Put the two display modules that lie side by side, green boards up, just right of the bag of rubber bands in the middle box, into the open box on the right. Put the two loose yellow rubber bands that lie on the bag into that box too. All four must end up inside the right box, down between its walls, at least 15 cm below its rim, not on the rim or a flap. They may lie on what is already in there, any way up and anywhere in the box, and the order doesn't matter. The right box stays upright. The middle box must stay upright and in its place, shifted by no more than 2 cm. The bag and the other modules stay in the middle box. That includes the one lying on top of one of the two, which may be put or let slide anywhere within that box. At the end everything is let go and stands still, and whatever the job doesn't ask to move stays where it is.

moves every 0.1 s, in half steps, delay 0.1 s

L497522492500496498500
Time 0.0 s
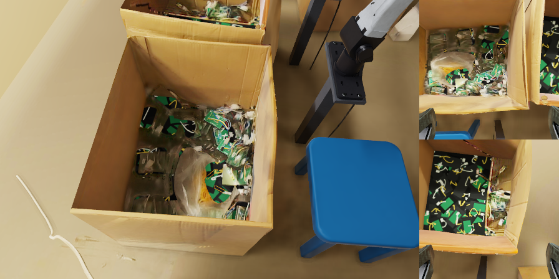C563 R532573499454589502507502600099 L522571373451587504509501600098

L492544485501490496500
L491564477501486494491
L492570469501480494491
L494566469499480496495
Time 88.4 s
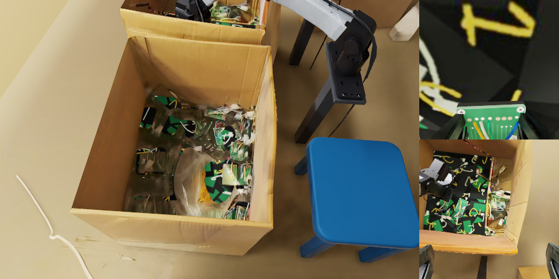C563 R532573499454589502507502600099 L494704445501600500546500589044

hold
hold
hold
hold
L500500500500500500529
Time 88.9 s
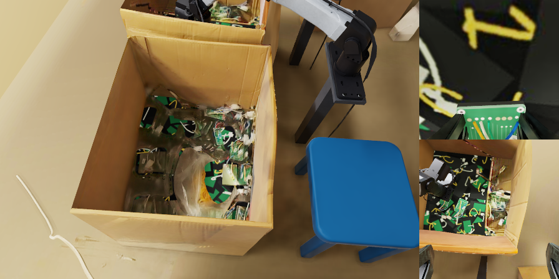C563 R532573499454589502507502600099 L494704445501600500546500589044

L500500500500500500528
L500500500500500500515
hold
hold
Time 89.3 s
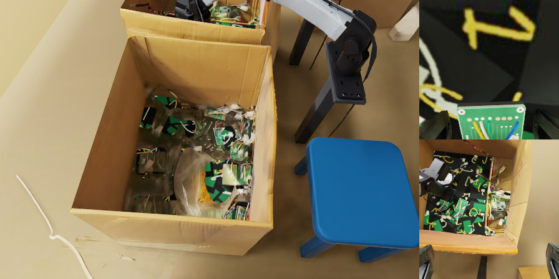C563 R532573499454589502507502600099 L494704445501600500546500589071

hold
L498478502
L496456502
L495420505
L487384510
L477344513505500507500
L477324511507500509500
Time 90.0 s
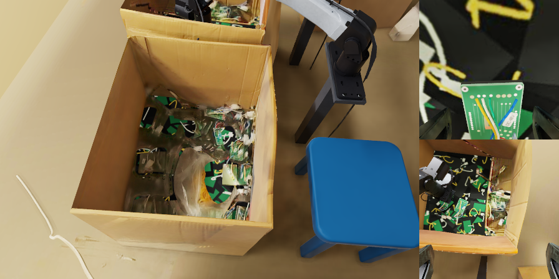C563 R532573499454589502507502600099 L494695445503600498546500589071

L486324502505500507500
L497334490
L502344482
L503346479
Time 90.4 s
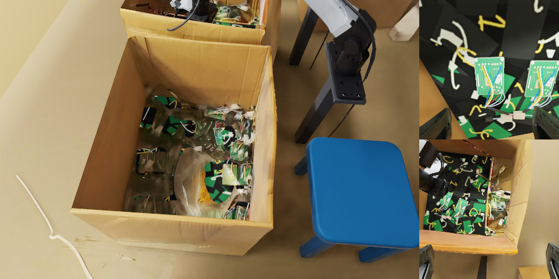C563 R532573499454589502507502600099 L493672446502600499546500589071

L498386486
L489426493505500507500
L485454496505500507500
L489462493503500506500
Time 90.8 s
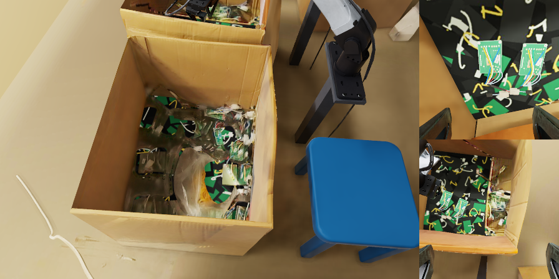C563 R532573499454589502507502600099 L495660444503600498546500589071

L489462493505500505500
L489462493505500505500
L491464493503500506500
L493474493
L501492494
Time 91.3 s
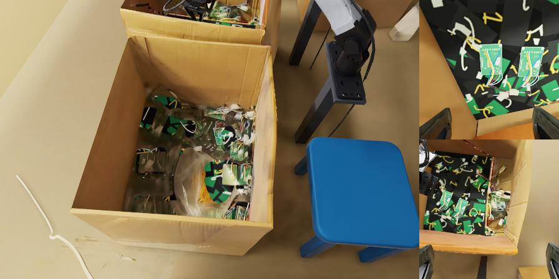C563 R532573499454589502507502600099 L493656444500600500546500589071

L505506493
L507510495
L505510495
L505508495
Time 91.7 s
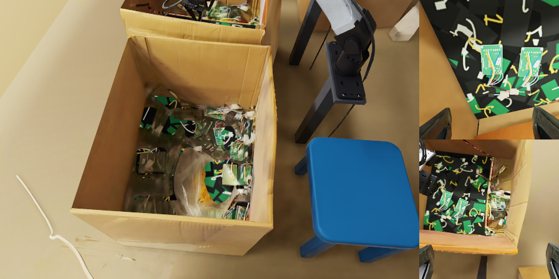C563 R532573499454589502507502600099 L493655444499600500546500589071

L503506496
L502506498
hold
hold
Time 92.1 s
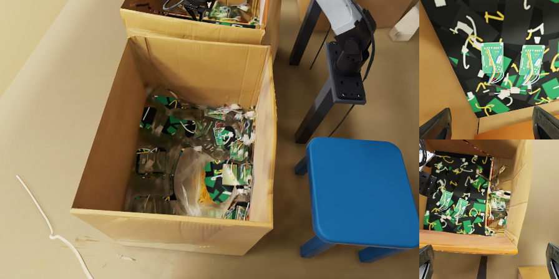C563 R532573499454589502507502600099 L494655444500600499546500589071

hold
hold
hold
hold
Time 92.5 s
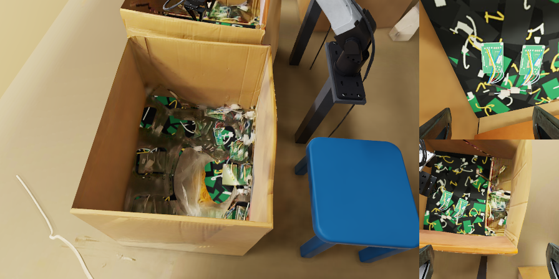C563 R532573499454589502507502600099 L494655444500600499546500589071

hold
hold
hold
hold
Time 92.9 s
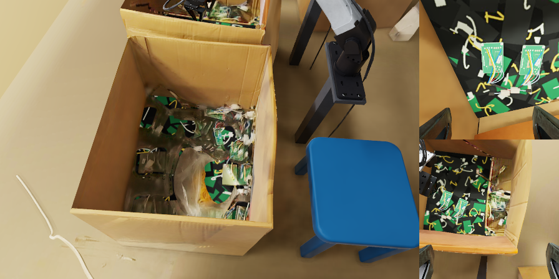C563 R532573499454589502507502600099 L494655444500600499546500589071

hold
hold
hold
hold
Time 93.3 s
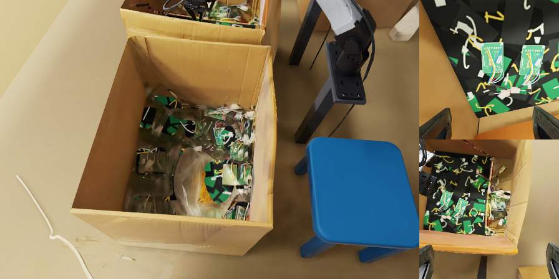C563 R532573499454589502507502600099 L494655444500600499546500589071

done
